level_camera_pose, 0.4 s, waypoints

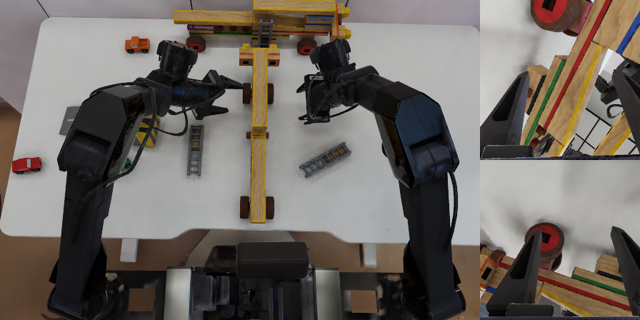R 150 899 444, -34 90 26, 8 31 -95, 61. L -16 862 439, 76 61 21, 50 -76 41, 73. Camera 954, 0 95 32, 100 0 0
R538725361466590526508531405061 L496715360576561521550424541073

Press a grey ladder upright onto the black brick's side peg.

R542722356485596525515527405056 L496715356582555517556417498073
